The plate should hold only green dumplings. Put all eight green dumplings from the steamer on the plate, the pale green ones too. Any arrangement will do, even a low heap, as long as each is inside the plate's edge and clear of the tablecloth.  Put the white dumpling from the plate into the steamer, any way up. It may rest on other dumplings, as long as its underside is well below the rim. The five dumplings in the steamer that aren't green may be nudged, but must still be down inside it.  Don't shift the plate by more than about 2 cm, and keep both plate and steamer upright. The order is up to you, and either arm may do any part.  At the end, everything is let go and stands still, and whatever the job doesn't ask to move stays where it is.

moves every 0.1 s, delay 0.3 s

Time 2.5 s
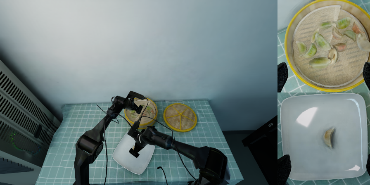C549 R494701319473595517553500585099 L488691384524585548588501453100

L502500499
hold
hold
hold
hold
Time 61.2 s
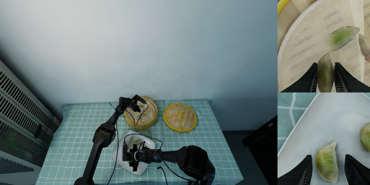C549 R482730309458589519501480598042 L491727406529588539573506432021

R545473559499511503500 L464462450503515498500
R543482566499512503500 L467472445503517498500
R536487570499513504500 L473480440503519497500
R532490573499513504500 L478484438504520497500
R527495575499514504500 L484488436504521497500
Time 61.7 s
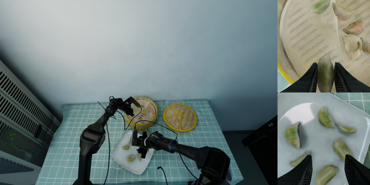C549 R497714326458588523513481597042 L480713388533589531562504422021

R524497576498514504500 L489490435504521498500
R519498578498514505500 L494494435504521498500
R515499579498513505500 L498497435503520498500
R509500579498512504500 L505501435503518497500
R504501579498512503500 L510503435503517497500
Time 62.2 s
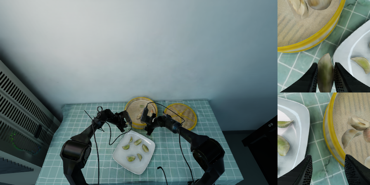C549 R508711358458585532535483592042 L473712358543588520536503407021

R498504571497510503500 L518506443503513498500
R495508563498508502500 L521509451503510498500
R492512544498504500500 L521510470502505498500
R491514530 L518509483502502498500
R494509514 L513503495502500497500
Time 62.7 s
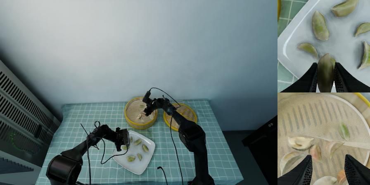C549 R509712392459583538551486585042 L476716330547588509513503401021

R497504504 L508499500
L504496502
R499497498 L503496501
R498497499 L503497501
R498497499 L503497501
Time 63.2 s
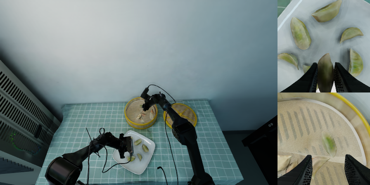C549 R506717403460583538553487584042 L481720324549587510510506401021

R498498498 L503497501
R499500498 L502497501
L502497501
L502498501
L501498501
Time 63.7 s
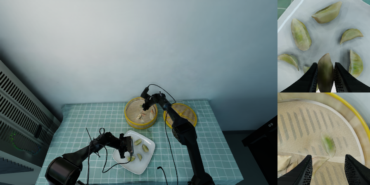C549 R507716403460583538554487583042 L481719324549586510511506401021

L501498501
hold
hold
hold
hold
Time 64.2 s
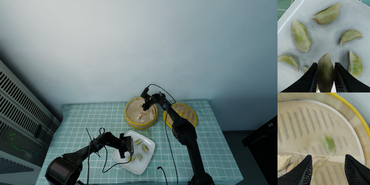C549 R507716403460584538553487584042 L482719324550586510510506401021

R497509504500500502505 L503508501
R495518508500501504505 L506516501
R490528513501501506500 L510525503
R485534518502501508500 L512530504
R484530518502501506500 L511529502
R486522517502501504500 L508526501
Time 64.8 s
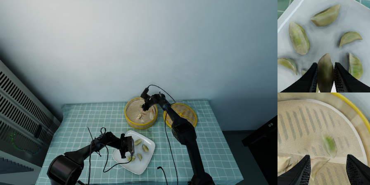C549 R506719404460583538554489583046 L484721325551586509510505401021

R490511513502501502500 L505519499
R492504510502500502500 L502515498
R494504505501500501495 L500510498500500502516
R497504502500500501495 L498507497500500502516
R498505500500500501492 L497505497500499502510
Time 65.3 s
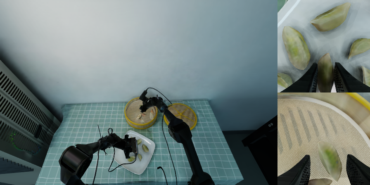C549 R501730409456581539556491583046 L488730327551585510510506401021

R500504501500500500492 L497504498
R499504501500500500492 L497505498
R499504501500501501492 L497504497
R500504501500500500492 L497504497
R500503501500500500492 L497503497
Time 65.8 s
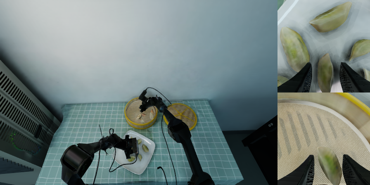C549 R500730409455580539556490583035 L489731327551586511509507401036

R500503500499500500492 L498502499
R500503499499500500492
R500503499499500500492
R500503498499500500492
R500503498499500500492
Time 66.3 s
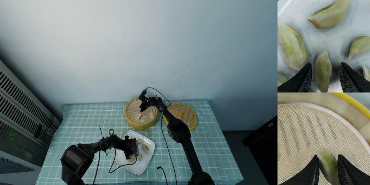C549 R500730410455580540556490582021 L488732326549586511510506401036

R500503499499500500495
R500502499499500500495
R500502499499500500506
R500502499
R500502499
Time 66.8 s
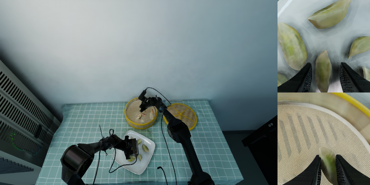C549 R500730410455580540556490583018 L488732326549586511510506401036

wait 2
R504489496 L498492500
R507477493 L496485499
R513461480 L493472497500499500500
R519445472501502500500 L491461496500498499500
R520441457504505501500 L486455492500491499500
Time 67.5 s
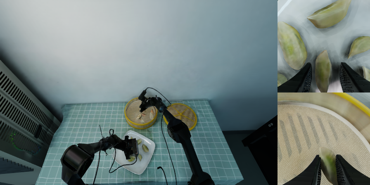C549 R500730409455580539555491583018 L488731326549587510511506401036

R518443446506508502500 L482452488500484499500
R510457436507510502500 L475459482499477499500
R501469430507511502500 L468468475498474500500
R492478427507511501500 L462478473498471500500
R488482427508512501500 L459483474498469500500
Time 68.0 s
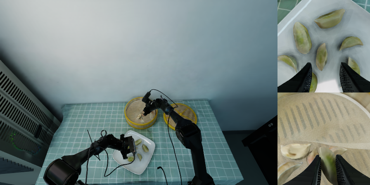C549 R508717390458583536559495581018 L483717323548586517524506403036

R483485432508513502500 L454487482498466500500
R486484457508509503500 L468492491499477500500
R483486460507509504500 L466492495499476500500
R487485475506505504500 L477494498501485500500
R478488461506508504500 L469492504500479500500
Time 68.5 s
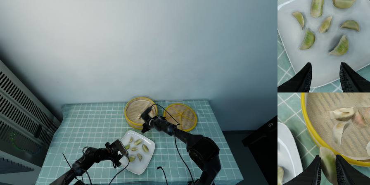C549 R505715357468584544571491570018 L467709313538587531562502421036

R471491448506508503500 L461491511500474500500
R463495436505511503500 L456489520500469500500
R458497434505512503500 L456488526500469500500
R453500439504511503500 L462487535500472500500
R449504442503511503500 L466485542501474500500
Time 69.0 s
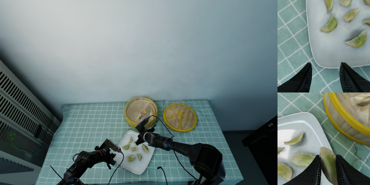C549 R498715339473582551579488561018 L454707313526588540583500444036

R448505453503508503500 L474489543501480500500
R448506461502506504500 L479492541501484501500
R458506478502503503500 L487496535503491501500
R468507491501502503500 L492498529503496501500
R482501499501501503500 L495498519503499501500
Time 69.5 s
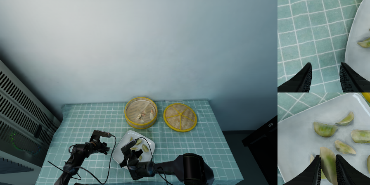C549 R479720312480580557586486550018 L440704325511589544598498479036

R489496501501501503500 L497495513504500501500
R494491502501501503500 L499493509504500500500
R494489502501500503500 L500493508504500500500
R495490502501500504500 L500493507503500500500
R495490501501500503500 L500493507503501501500
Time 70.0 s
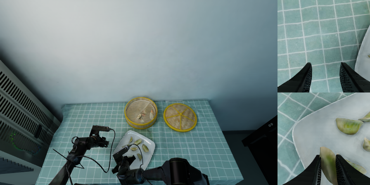C549 R471726308482580558587485548018 L437706332508590544599499485036

R495491501501500503500 L500494506
R496492501 L499497504
R498493501 L499499502
R498495501
R499497500
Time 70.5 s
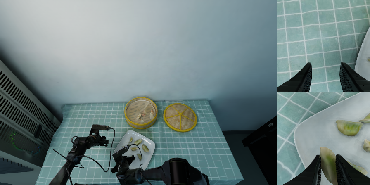C549 R470725308482579558587486547018 L437705333508589546599499485036

hold
hold
hold
hold
hold
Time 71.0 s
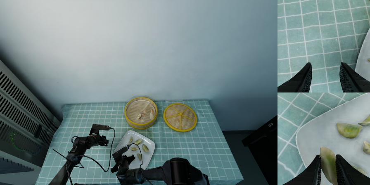C549 R469723308480579558587487547018 L437704334508588546599500484036

R499507505
R499514511
R496523517
R496531521
R496531520
R496527517
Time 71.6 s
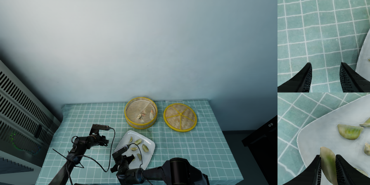C549 R468724309479578559587488547018 L437704334507588546599500484036

R496519512
R497514509
R498509506499500500517
R499507504499500500517
R500506503499500500510
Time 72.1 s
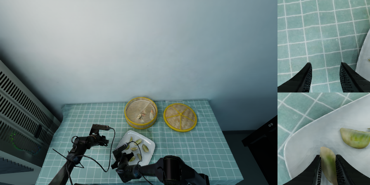C549 R467733315480578559587487547018 L437704334507588546599500484036

R500506503
R500506503
R501506503
R503499498
R506490493
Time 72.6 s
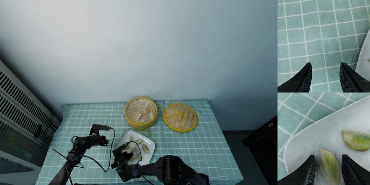C549 R466734316479578559587488548034 L437704334507588546599500484036

R514477489
R523465486
R534458489495493497540
R540455493491485494540
R544456498486477492531
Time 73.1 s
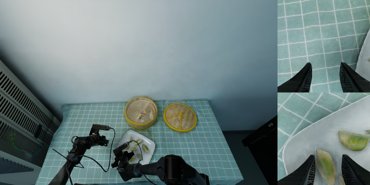C549 R468730316479578558588489547034 L437704334507588546599500484036

R545457504483472491512
R543458505482470492500
R540457505482469492500
R529461501486475494500
R518464498489481496500
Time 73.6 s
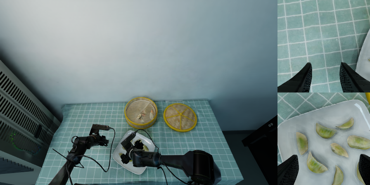C549 R484711316474588541574491567079 L437704334507588546599500484036

R507477496494490499500
R503488495496495500500
R501495495
R500497496
R499496497
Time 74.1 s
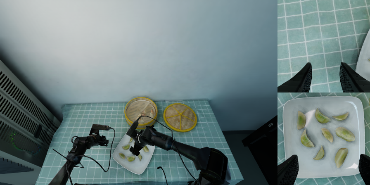C549 R494697319474595519553498585079 L437704334507588546599500484036

R499496497
R499497497
R499498498
hold
hold
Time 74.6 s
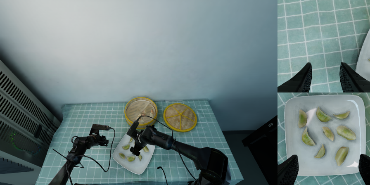C549 R494697318474595517552499585079 L437704334507588546599500484036

hold
hold
hold
hold
hold
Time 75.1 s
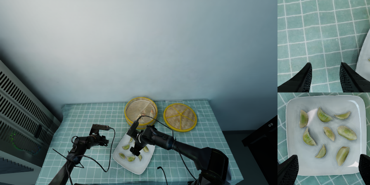C549 R494696318473595517552499585079 L437704334507588546599500484036

hold
hold
hold
hold
hold
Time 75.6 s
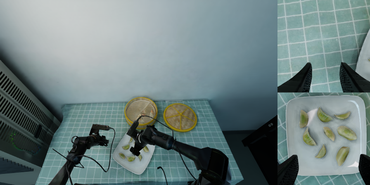C549 R494696318473595517552499585079 L437704334507588546599500484036

hold
hold
hold
hold
hold
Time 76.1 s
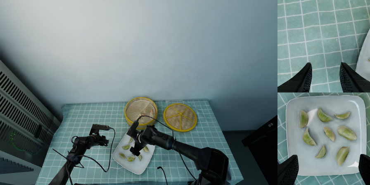C549 R494696318473595517552499585079 L437704334507588546599500484036

done
